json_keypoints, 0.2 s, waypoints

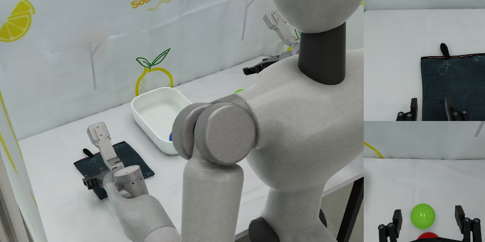R 469 -222 173, 82 10 -57, 14 -99 2, 71. L 394 322 49, 82 9 -56, 10 -99 -1, 38. Camera -552 573 1050, 67 -36 -65, -47 -88 0
{"right": {"points": [370.5, -234.4, 240.8, 462.5, -177.3, 172.1, 474.9, -267.1, 173.8]}, "left": {"points": [295.2, 311.4, 116.2, 396.9, 292.9, 48.5, 391.1, 350.9, 49.0]}}

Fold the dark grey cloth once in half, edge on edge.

{"left": {"points": [292.1, 312.7, 108.1, 394.0, 296.0, 40.5, 387.4, 353.5, 41.0]}}
